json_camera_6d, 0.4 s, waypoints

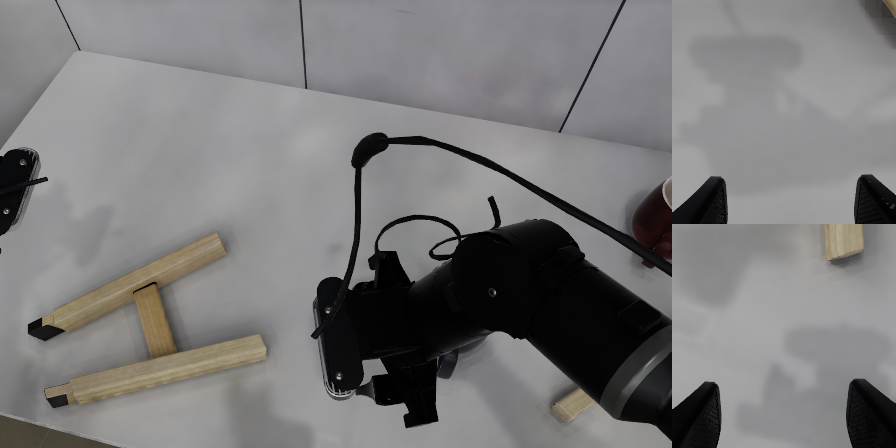R 25 123 514, -40 44 81, -19 -90 40, 54. L -368 -3 595, -3 31 95, -16 94 -31, 53. Camera 625, 0 -55 -83
{"right": {"position": [0.025, 0.123, 0.514], "rotation": [-0.898, -0.009, -0.440, -0.186, -0.899, 0.397], "gripper": 0.054}, "left": {"position": [-0.368, -0.003, 0.595], "rotation": [0.987, 0.156, -0.023, -0.156, 0.939, -0.308], "gripper": 0.053}}

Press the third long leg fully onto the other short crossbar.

{"right": {"position": [0.042, 0.128, 0.513], "rotation": [-0.909, 0.007, -0.417, -0.185, -0.903, 0.387], "gripper": 0.054}, "left": {"position": [-0.378, 0.006, 0.586], "rotation": [0.992, 0.122, 0.024, -0.110, 0.950, -0.292], "gripper": 0.054}}
